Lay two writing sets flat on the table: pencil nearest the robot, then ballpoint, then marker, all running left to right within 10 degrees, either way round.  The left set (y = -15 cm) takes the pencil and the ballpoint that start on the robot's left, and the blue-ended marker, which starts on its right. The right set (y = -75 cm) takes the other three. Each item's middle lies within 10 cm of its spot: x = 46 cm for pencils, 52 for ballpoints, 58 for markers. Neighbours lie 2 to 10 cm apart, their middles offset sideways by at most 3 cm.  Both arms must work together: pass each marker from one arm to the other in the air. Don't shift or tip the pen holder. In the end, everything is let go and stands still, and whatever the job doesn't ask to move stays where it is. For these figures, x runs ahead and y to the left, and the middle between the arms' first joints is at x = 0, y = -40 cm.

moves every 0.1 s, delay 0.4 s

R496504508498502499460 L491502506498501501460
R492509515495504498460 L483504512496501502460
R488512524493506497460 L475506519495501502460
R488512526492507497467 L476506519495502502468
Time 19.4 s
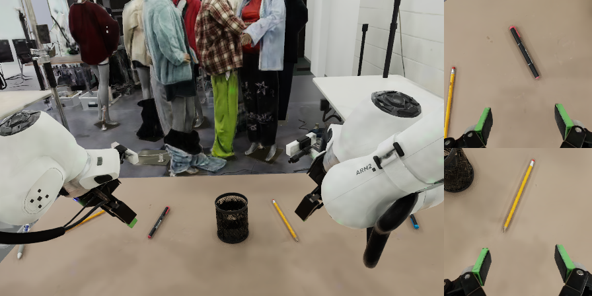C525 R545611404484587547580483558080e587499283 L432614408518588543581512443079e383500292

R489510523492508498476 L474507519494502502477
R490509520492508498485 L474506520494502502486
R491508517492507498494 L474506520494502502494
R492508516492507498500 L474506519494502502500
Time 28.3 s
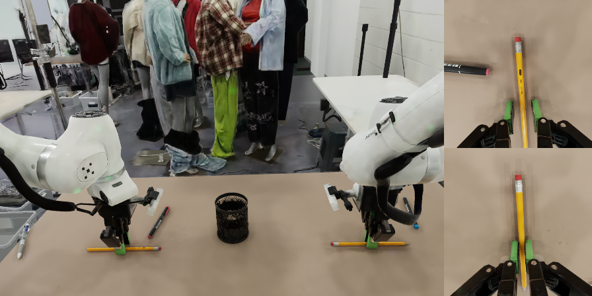C525 R579634398499600500504501600007e587501301 L429635404500600500496500400024e392503313

R500490501 L504487505499483501509
R500480500500501500500 L506487507499482501500
R502472505500507500511 L509489510500482501500
R504472510500513500511 L509493511500482501500
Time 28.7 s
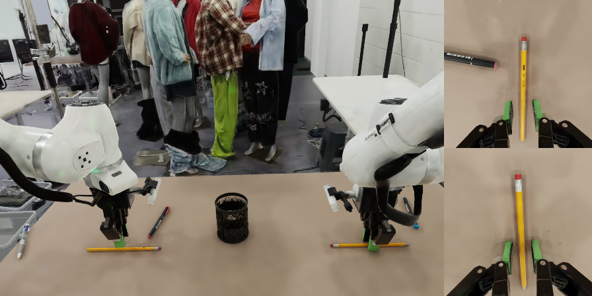C525 R579635398500600500504500600024e587501301 L429628405501600500507500400030e391502310

R508481520499514500509 L511497512500482501500
R511488526499513500500 L511498513500482500500
R512496531499514500500 L512499512500482500500
R512499531500514500500 L512499512499482500500
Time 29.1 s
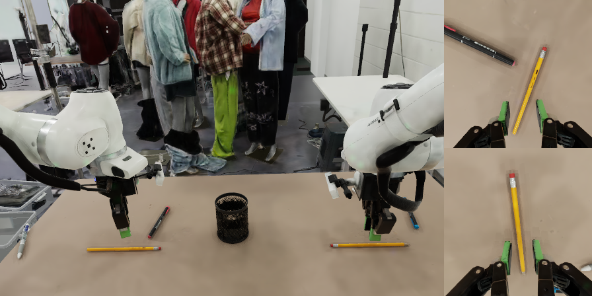C525 R579626400500600500511500599031e587501298 L432623408500600500534500406035e391502311

R511501530500514500500 L512500513499482500500
R512501529499514500500 L511502512499482500500
R512502529499513499500 L509502510500482501500
R511502529499513499500 L509501509500482501500
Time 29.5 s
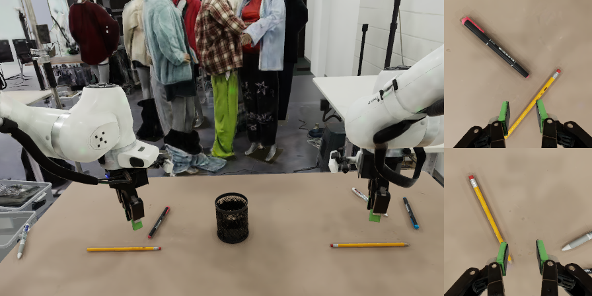C525 R584621413499600500534500594036e588502305 L437622414500600500562500421035e394504315

R510502525500514499500 L508501508500482501500
R509502523500514500500 L505502507500482500500
R508502520500514500500 L505501506500482500500
R507502518499514500500 L505501506500482500500
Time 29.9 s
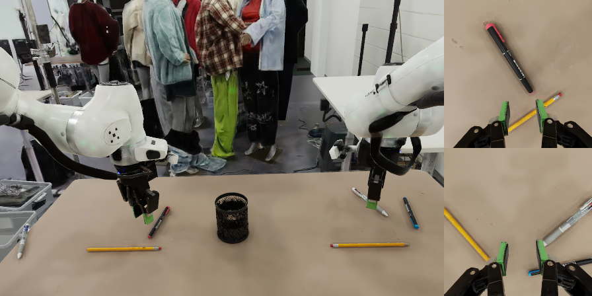C525 R589622423499600500551500586036e589505314 L441623418500600500579500439035e397505319

R505501516499514500500 L505501505500484500500
R505501515499514500500 L504502505499487500500
R504501513500514500500 L502500503500493500500
R504501511500513500500
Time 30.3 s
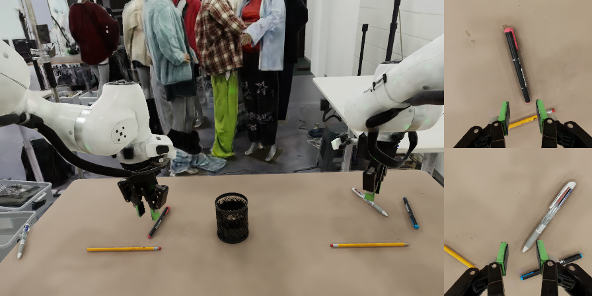C525 R593623433500600500570500571036e590509322 L444623421500600500594500467035e399507322

R501501506500507500500
R501501505499508499500
R502501506499511500500
R503501506500508500500
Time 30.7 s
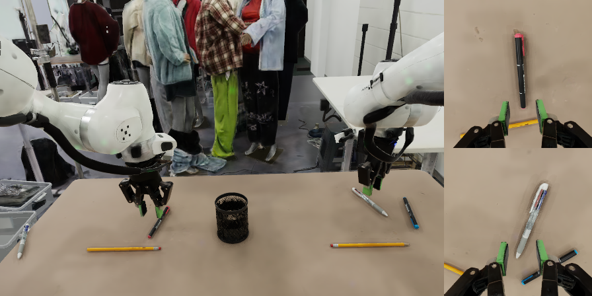C525 R595623438499600500583500555036e591512327 L445624422500600500598500478035e400507323

R502501505500509500500
R501500505500513499500
R501500507500512499500
R502501506499510500500
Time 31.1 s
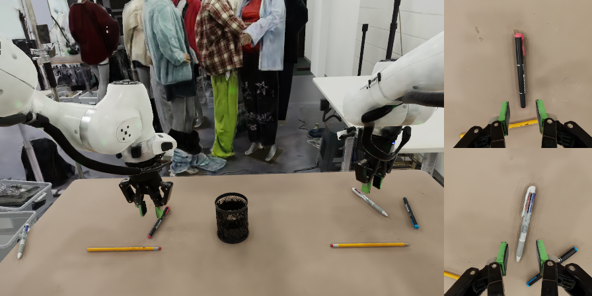C525 R596624440499600500589501545036e590513329 L445624422500600500598500478035e400507323

R502501504499505500500
R501500502
hold
hold
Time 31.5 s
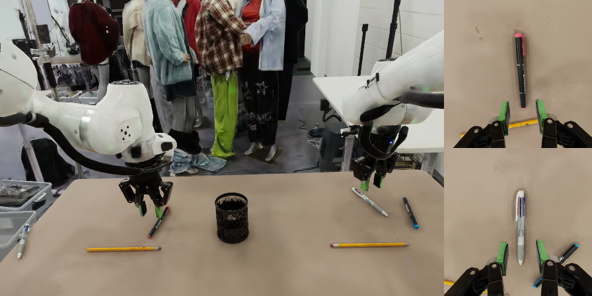C525 R596624442500600500595500531036e590514330 L445624422500600500598500478035e400507323

hold
R499507497 L501507500
R498514495 L501514500
R498518496501501500500 L501519500
R499517499 L501517501
R499513500 L501512501499501500500
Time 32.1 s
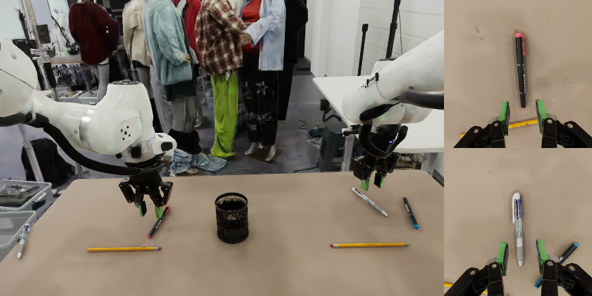C525 R597624442500600499596501529036e590515331 L445624422500600500598500478035e400508323

R499512500 L501511501
R499510500 L501510501
R500509500 L501509501
R500507501500501500464 L501507500500500499464
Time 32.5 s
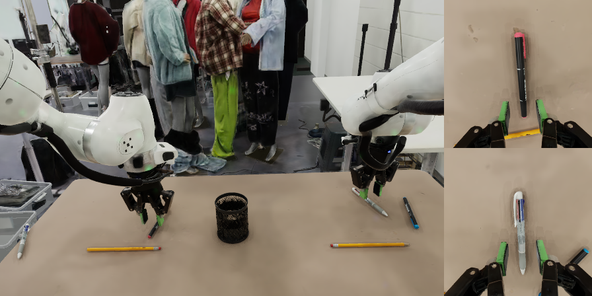C525 R596631441500600500596500528036e590515332 L445631422500600500597500478035e402509326

R500506501500501500464 L501506500500500499464
R500503501500501500466 L501504501500500500467
R499502501500500500475 L501503501500500500476
R499503500500500500484 L501502501500500500485
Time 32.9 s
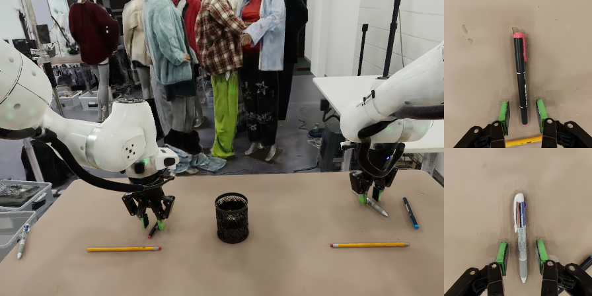C525 R596635441500600500596500528034e590516333 L445634422500600500597500477033e403510327

R499503500500500500489 L501502501500500500490
R499502500500500500489 L501500501500500500490
R499501500500500500489 L501499501500500500490
R499491500 L501490500
